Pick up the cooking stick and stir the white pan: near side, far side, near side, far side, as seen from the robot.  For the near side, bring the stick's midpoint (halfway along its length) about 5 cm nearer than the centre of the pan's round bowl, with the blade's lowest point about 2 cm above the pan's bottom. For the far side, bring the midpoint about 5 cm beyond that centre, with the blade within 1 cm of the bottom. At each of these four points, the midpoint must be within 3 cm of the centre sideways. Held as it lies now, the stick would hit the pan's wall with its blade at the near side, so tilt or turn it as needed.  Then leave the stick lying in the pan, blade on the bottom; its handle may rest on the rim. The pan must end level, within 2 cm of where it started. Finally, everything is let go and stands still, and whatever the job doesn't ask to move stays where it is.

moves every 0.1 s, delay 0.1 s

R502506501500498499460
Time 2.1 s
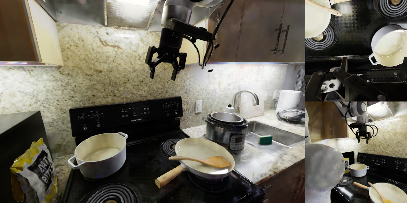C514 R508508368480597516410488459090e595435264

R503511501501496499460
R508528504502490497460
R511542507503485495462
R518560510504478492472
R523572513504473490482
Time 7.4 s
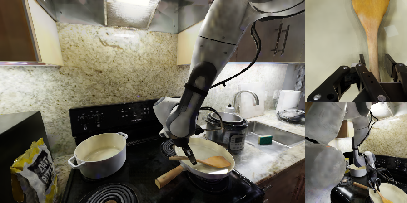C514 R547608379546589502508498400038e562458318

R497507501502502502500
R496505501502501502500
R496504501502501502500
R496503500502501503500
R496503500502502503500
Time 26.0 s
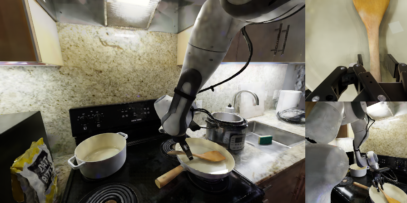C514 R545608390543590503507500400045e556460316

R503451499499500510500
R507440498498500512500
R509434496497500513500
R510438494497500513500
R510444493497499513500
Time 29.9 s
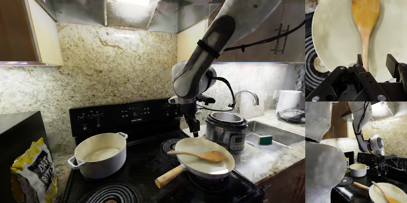C514 R550577390523597501508500400045e575443302

done
